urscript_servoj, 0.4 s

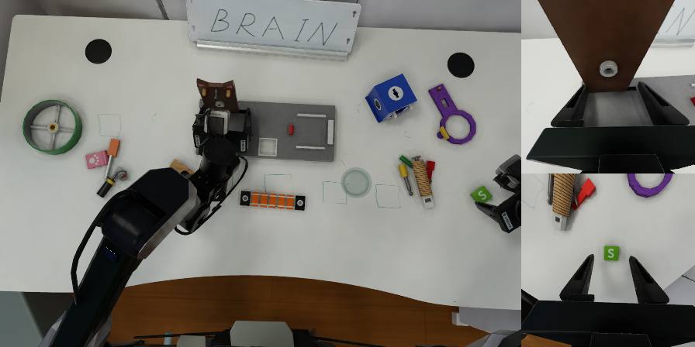R joints -31 117 -52 10 27 -65, 319 -444 52, 34 25 -91, 61 -80 0, 64. L joints -34 145 -56 -70 29 -10, 478 95 35, 92 -7 -39, -7 -100 1, 88. Camera 195 14 951, 17 1 -99, 3 -100 0
servoj([-0.5446, 2.0344, -0.9159, 0.1795, 0.4696, -1.1414]) # right
rq_move(88) # right
servoj([-0.5892, 2.5360, -0.9815, -1.2217, 0.4984, -0.1730]) # left
rq_move(26) # left

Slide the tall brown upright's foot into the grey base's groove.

rq_move(87) # right
servoj([-0.6207, 2.5496, -1.0267, -1.1832, 0.5253, -0.1879]) # left
